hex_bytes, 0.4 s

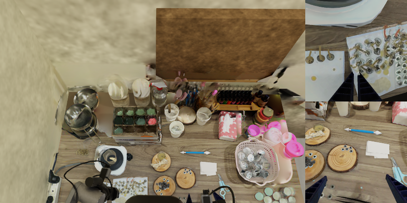R 204 1229 165, -9 60 79, 99 -4 14, 103. L -203 1320 184, 21 95 21, 97 -18 -15, 9. Camera 1336, -1 89 45, 100 1 0

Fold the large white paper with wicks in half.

8008008008008008000008868BE6177B07C87BFFFF
